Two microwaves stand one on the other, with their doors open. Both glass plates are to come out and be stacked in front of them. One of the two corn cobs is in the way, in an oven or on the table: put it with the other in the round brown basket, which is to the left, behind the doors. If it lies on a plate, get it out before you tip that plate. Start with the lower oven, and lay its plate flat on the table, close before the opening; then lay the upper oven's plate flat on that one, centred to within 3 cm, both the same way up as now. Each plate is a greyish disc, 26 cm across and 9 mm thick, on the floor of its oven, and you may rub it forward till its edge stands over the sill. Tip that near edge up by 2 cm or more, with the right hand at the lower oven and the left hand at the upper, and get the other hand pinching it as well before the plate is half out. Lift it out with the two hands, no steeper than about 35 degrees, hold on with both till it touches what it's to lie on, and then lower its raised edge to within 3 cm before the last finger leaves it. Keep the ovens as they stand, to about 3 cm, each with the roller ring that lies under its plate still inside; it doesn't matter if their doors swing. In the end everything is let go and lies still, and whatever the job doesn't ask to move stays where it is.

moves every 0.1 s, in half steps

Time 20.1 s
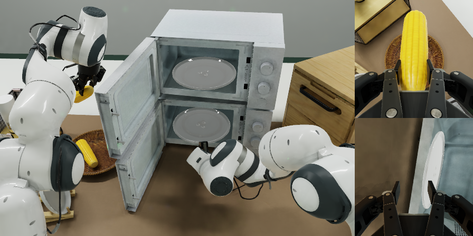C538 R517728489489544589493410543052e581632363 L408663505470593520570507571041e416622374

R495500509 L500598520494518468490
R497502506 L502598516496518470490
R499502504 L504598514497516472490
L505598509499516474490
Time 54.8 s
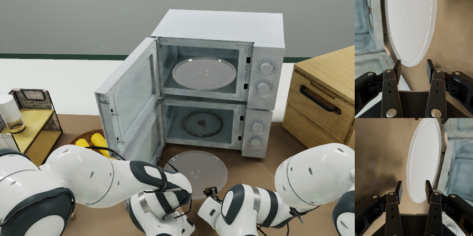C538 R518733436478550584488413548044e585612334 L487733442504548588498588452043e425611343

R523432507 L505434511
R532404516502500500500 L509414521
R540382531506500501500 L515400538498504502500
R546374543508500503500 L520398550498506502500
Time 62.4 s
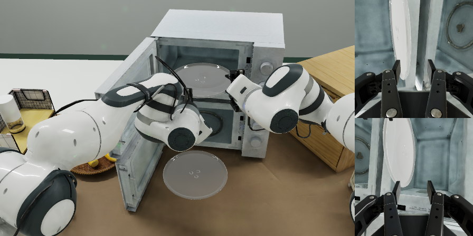C538 R538644484474525593499403526050e594610331 L505663488509531595497595469045e425612347

L502500504
L502500504
L502500504
L502500504
L502500504
L502500504
L502500504
L502500518
L502500532
L502502550
L506502564
L510504567
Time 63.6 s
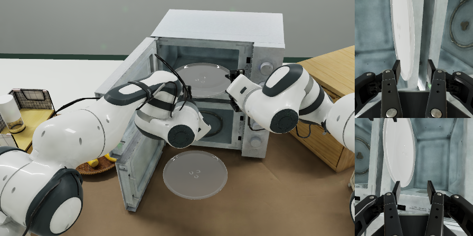C538 R538644484474525593499403526050e594610331 L504662492508530595496595470045e427613348

L512504565
L515504553
L515504542
L514502531498504500460
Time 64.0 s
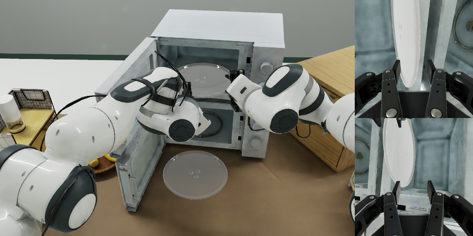C538 R538644484474525593499403526050e594610331 L504663499507530595497596471045e432615352

L511502521496504500460
L508500515496504500460
L507500511496502500471
L505504509496502500483
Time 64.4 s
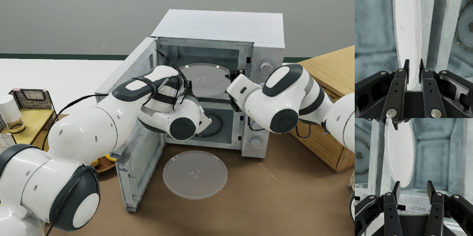C538 R538644484474525593499403526050e594610331 L505662501507529595497596471017e433616353

L505508509496502500483
L505508507496502500483
L503510506
L502512504
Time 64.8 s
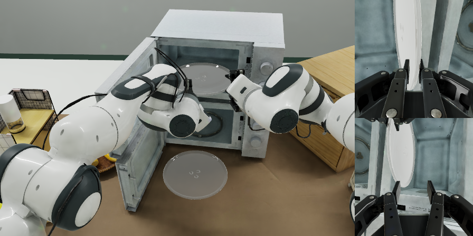C538 R538644484474525593499403526050e594610331 L505662502508530595497595470017e433616354

L502512500
L502512498
L501512494
L501512492
L500508486
L500506482
L500494480500500498490
L497484478
R496502502 L497472478501500496490
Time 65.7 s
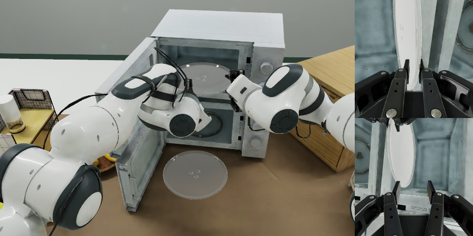C538 R538644484475525593499403526050e594610331 L506662502508530595497595470017e433617354

R495504505 L498460480503500496490
R491506509500500500507 L496448482505500495490
R489508511500500500507 L494438487505500495490
R488512516500500500508 L493430491507500493490
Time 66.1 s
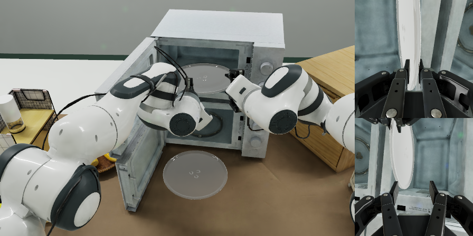C538 R538644484475525594499403525057e594610331 L507659501509530595498595470015e433616353

R484514520 L489424495507498493490
R480518531 L490428497507498495485
R477522541 L488434498507498495486
R475522558 L487444496505498495487
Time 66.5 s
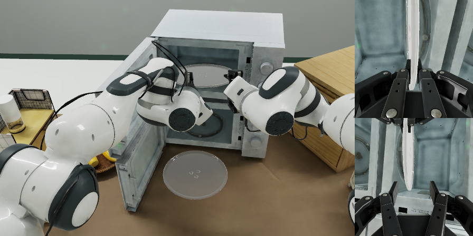C538 R537646486476525594500403525059e594611333 L507654502510528596499596472011e432616353

R471522572 L487454496505498495488
R470520582 L487460494
R468520587 L487462494
R470518582 L487464492
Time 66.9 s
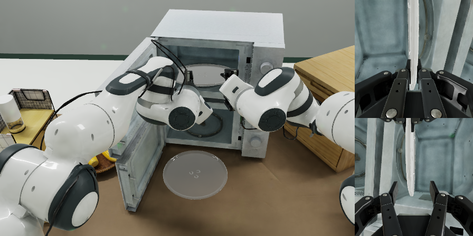C538 R535648493476525594500403526059e594613340 L507653502510528596500596472011e432616353

R471516578 L487464492
R474512564500496498460 L489466491
R476508551500496498460 L489474493
R481504539500496498460 L491482493
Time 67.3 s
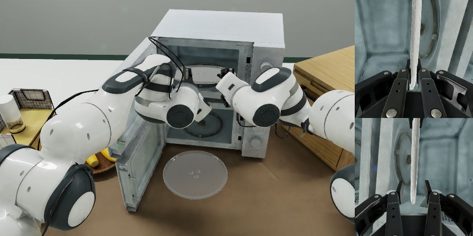C538 R533650499476525594500403526033e593616346 L506650502510527596501596473010e431615352

R484500530500496498460 L493488495
R487498522500496498475 L496490497
R488500516500496498484 L498492500
R492498513500496498490 L502494500
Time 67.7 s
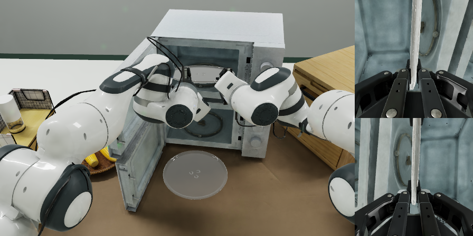C538 R532650500476525594501404526010e593617347 L505649501510527596501596473010e430615352

R493498509500496498490 L502494502
R493494509500496498490 L502490502
R493490509 L502486502
R493482509 L502478502
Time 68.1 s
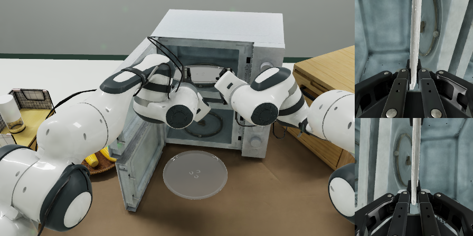C538 R532650500476525594501404526010e593617347 L505649501509526596501596474010e430615352

R493474509 L502470502
R495466509 L504462501
R497460508 L506456501
R497458508 L506454503
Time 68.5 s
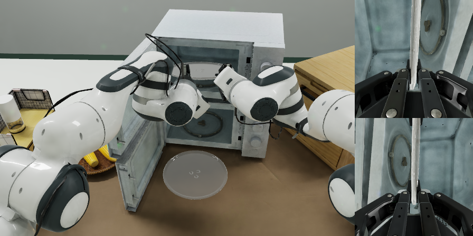C538 R532645500476526594501404526010e592616346 L504645501509525596502597475010e428614351

R499458508 L508452503
R499464508 L508460503
R501470508 L510466503
R503482508 L512478502
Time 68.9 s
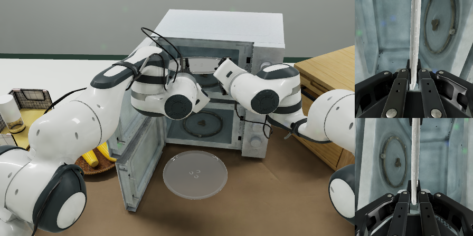C538 R531640501476525594500404526010e592616345 L503639501508525597502597475010e427614351

R505492505 L512488502
R505498505 L514494502
R505500505 L514494502
R505500505 L512494502
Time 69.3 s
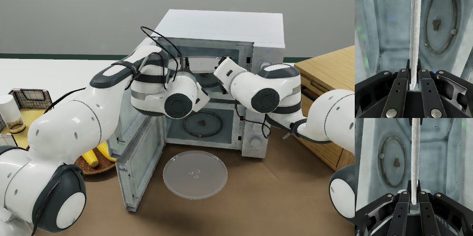C538 R531639501476525594500404526010e592616345 L504639501508525597502597475010e427614350

R503500506 L512494502
R503500506 L512494502
R501500506 L510496503
R501502506 L509498505
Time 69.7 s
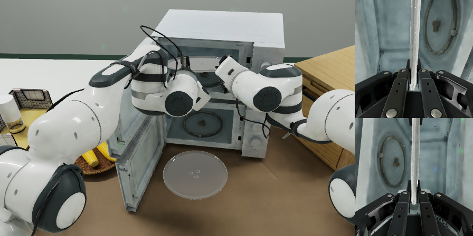C538 R532639501475526593500404527010e592616345 L504638501509526596502597474010e427614350

R499504504 L507500505
R499504504 L507500505
R497504504 L504500503
R494504503 L504500503
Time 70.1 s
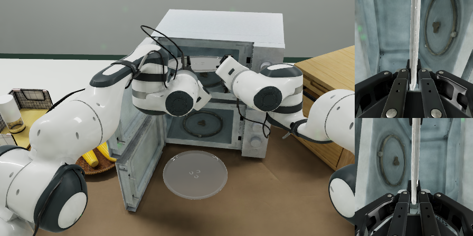C538 R532639501475526593500404526010e592616345 L505638501509526596502597474010e428614351

R494504503
R492504501
R492502501
R492500501
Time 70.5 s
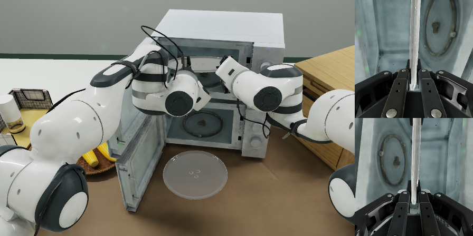C538 R533639501475526593499404527010e592616346 L505638501509526596501597474010e428614351

R492500501 L502496500
R492500501 L502496500
R493506489 L501502488
R493510479 L501506476
R489514457 L497512456
R486516437 L494514434
R479510412 L487508409
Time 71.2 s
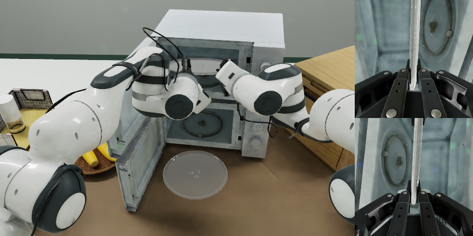C538 R532641499475526593499403526010e592615344 L505640499509526596499597474010e426613350

R474504390 L482504389
R471500377 L478502376
R470500369 L478502368
R471504367 L477504366
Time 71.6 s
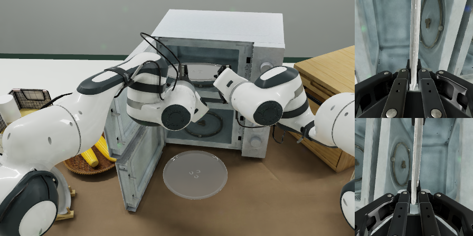C538 R529641487475525593499403526010e593611335 L501639487508526596499597474010e417610343

R471506365 L479506364
R473508364 L481508365
R475508366 L483510365
R479510366 L485510367
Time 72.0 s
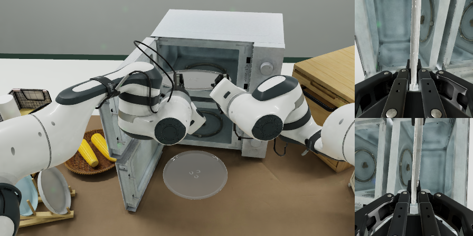C538 R525641473474526593499404526010e593608322 L498639473508527596500596473010e405609336

R481510365498502500490 L487512367500504496490
R481512367 L490514368500506496490
R484514369498504498490 L490514372500506496490
R486538385 L492540388498506496490
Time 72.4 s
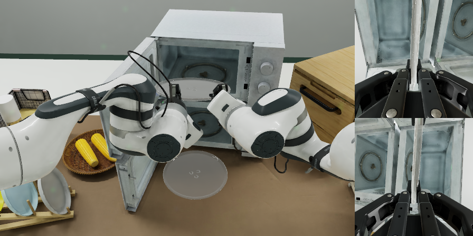C538 R523641459475526593499404527010e594606310 L495640459509527596500596473010e395609330

R488564403496504499490 L494566406498506496490
R493590430 L500592432498504496490
R496604452 L502606453
R498600468498502500490 L504602469501504496490
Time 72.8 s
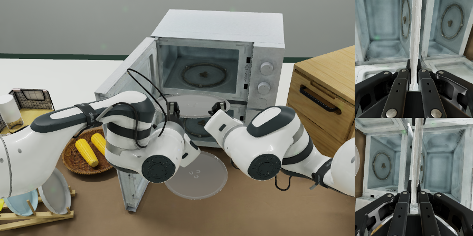C538 R522652451477529593498404529010e595606305 L494651451510530595501595470010e390610328

R497600478 L505600479
R498600484 L504600485e523496503
R499598488498502502490 L505598489502504498490e527494505
R497600490 L505600491
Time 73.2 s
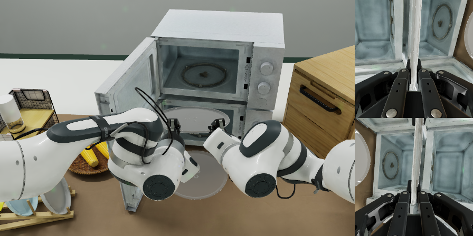C538 R522667450478530593498405530010e594606308 L494666451511531595501595469010e394610329

R497600490498502500490 L505600491502504498490
R497596490 L505596491
R497598490 L505598491502504498490
R497598490500502502490 L505598491501504496490
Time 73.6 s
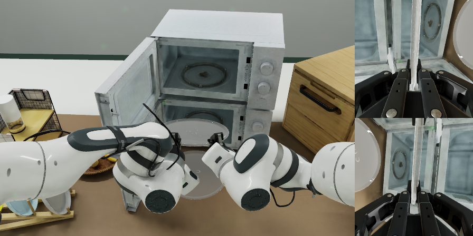C538 R522681450480531593497405531010e592607313 L494680451511532594501595468010e400609332

R497594490 L505594491501506496490
R497596492 L503596492501506496490
R495598493500500502490 L503598492501506496490
R495594493 L503594490500504496490
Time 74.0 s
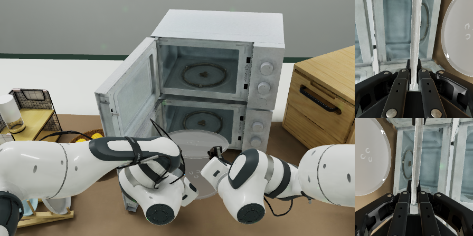C538 R522695450481532593498405532010e590608319 L494694452512532594500595467010e407609336

R495596493498500502490 L503596490500504496490
R497596492 L503596490501504496490
R497586492 L503586492501506496490
R497578494 L503578492503504496490
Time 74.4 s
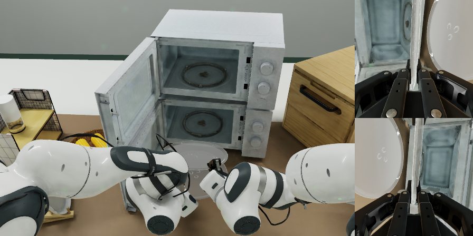C538 R522709450482534592498406534010e587610327 L494709452513534593500594465010e416609340

R496570497 L503568492503504496490
R498554498 L503554494505504495490
R498544498 L505542495505504495490
R500532498502498502490 L507532493506504497490
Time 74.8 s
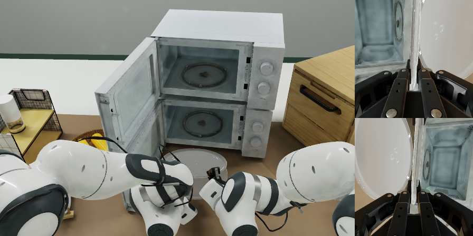C538 R521719450482534592497406535010e584612333 L494718452514535593500593464010e422611343

R500524496 L507524491504502498490
R499518492500494502514 L504518487504502498514
R496522486496494502507 L504520481502504498507
R496522484494492503513 L503520477500504498513
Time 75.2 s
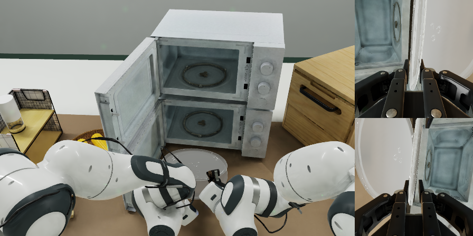C538 R521722450482534592495406534019e583613335 L495720453514535593500594465018e425611344

R498520486494494503500 L499524476498502500505
R503514490492494503513 L493530475496502500512
R505512491490494503507 L489534475494502501509
R505514493488492501515 L487540473490502503516
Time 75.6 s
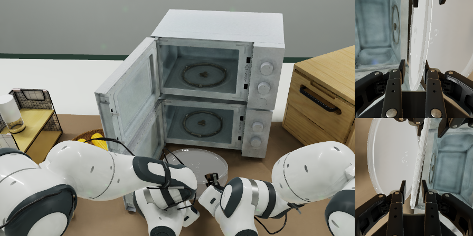C538 R520725448479537591492407536031e583613336 L496721452515536592499593464031e426612344

R506516497484492500508 L486544471487502506509
R508520501482490498512 L485546474483502508512
R509524505479488495505 L483550478481500510505
R511524507481490494505 L480548482481500510500
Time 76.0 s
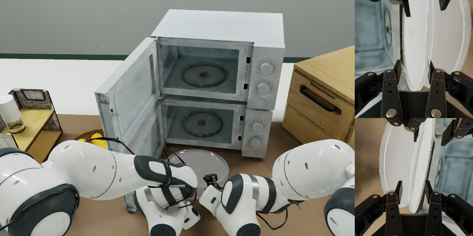C538 R519728447476544586488410542043e583614337 L498725450516542589496591458043e427612344

R511524507483490496500 L478548487483498510500
R510518503488494498500 L476542483487498508500
R512512499490496499500 L473536481491498507500
R518504486492498501500 L472530467493498505500
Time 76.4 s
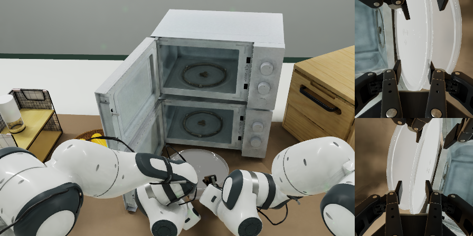C538 R518731447474549583484413546044e583615339 L498728450515546587493589454043e428612345

R523498473 L470526453495498505500
R529494460 L468524437494498503500
R534492447 L466522424
R538488437 L464514418
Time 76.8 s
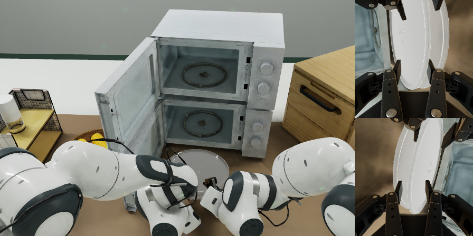C538 R519732445473550582482413547044e583614339 L498730447515548586493588452043e428612345

R542484430 L459504416
R544468434499504506506 L456488423500496504506
R545450442501504506506 L455474429500496504506
R557424453501504508522 L454456439500498504523
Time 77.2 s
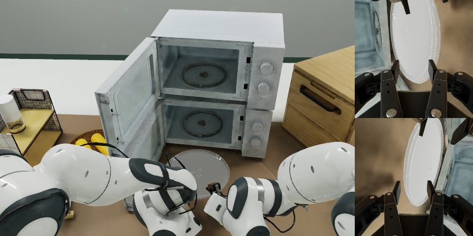C538 R521731437473551582481414547050e585611332 L498726439515548586493588452049e422611341

R567404457501504508517 L453442447500498504518
R582388464499506508533 L452430456499498504534
R595380466501506506520 L453424460499496504522
R591394469501506506520 L455440461499496504520
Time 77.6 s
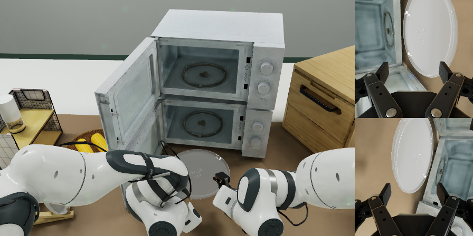C538 R528718435473551582481414547082e590608321 L498712438515547587493588453082e411609337

R581410470501506506507 L455458463497498504507
R561442472499506506500 L455490463497498504500
R545468476499506506500 L455516465497498506500e467500474
R534486480497504506500 L458534467495496507500e481500480
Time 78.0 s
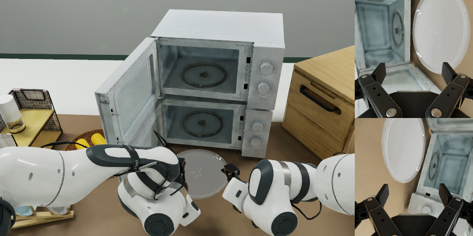C538 R533710434473550582482413546087e593606312 L497704437516546587494589454087e404608333

R530496482497504506500 L460542469495496507500
R528496484497504506500 L464542470495498507500
R526494485497506506500 L464540472495498505500
R523492487499504504500 L469534476495498505500
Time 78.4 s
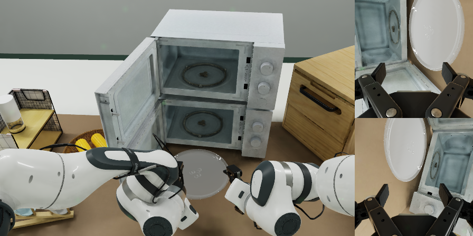C538 R535710432473550582483414547087e593606311 L495707435515548587492588453087e404608332

R517490490 L475522481
R511492493 L486508488
R506496497 L493500495
L498496500
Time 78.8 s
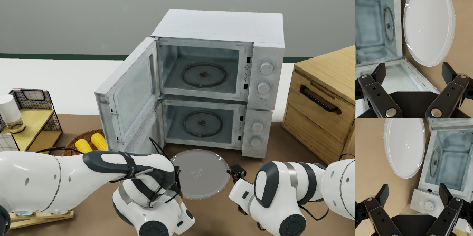C538 R537709431473550582485413547087e594606308 L492709433514549586492587451087e402608331

L500496502
R496504502
R496504502
R496504502
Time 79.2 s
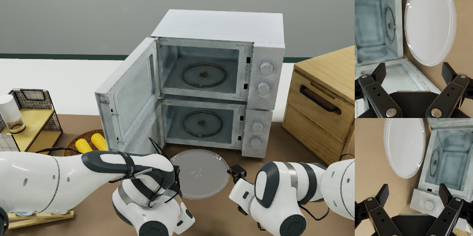C538 R537709431473550582485413547087e594606308 L492709433514549586492587452087e402609331

R496504502 L502502502
R496504502 L502502502
R496504502 L502502502
R496504502 L502502502
R496504502 L502502502
R496502502 L502502502
R497502504 L502502502
R497500504 L502502502
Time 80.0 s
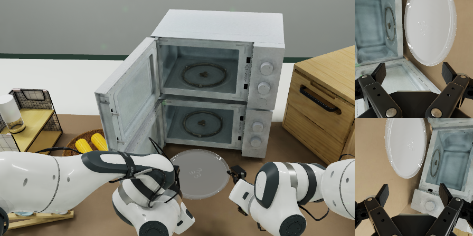C538 R537709431473550582484414548087e594606308 L492709433514549586492587452087e402609331

R497498504 L502502502
R497496504 L502502502
R497496504
R499498504
L504498501
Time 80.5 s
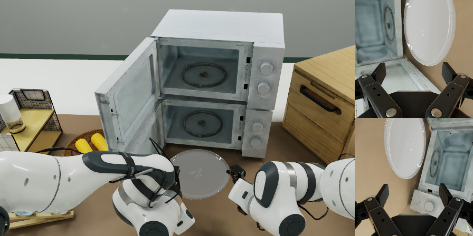C538 R537709431473550582484413548087e594606308 L492709433513549586492587452087e402609331

L504498501
L502498502
hold
hold
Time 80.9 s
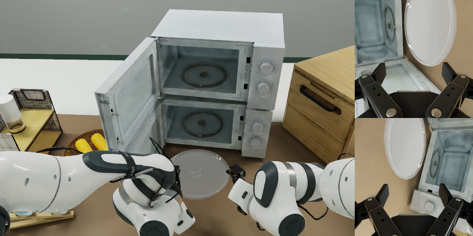C538 R537709431473550582484413548087e594606309 L492709433513549586492587452087e402608331

hold
hold
hold
hold
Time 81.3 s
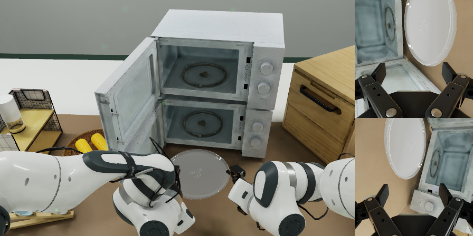C538 R537709431473550582484413548087e594606309 L492709434513549586492587452087e402608331

hold
hold
hold
hold
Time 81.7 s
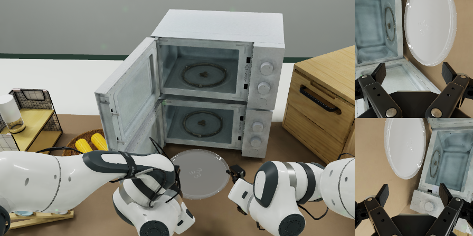C538 R537709431473550582484413547087e594606309 L492709434513549586492587452087e402608331

hold
hold
hold
hold
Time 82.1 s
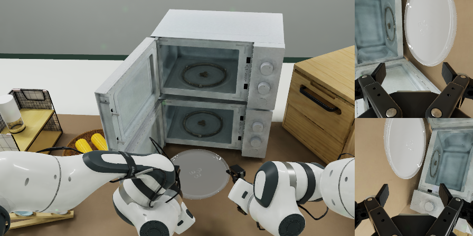C538 R537709431473550582484413547087e594606309 L492709434513549586492587452087e402608331

done
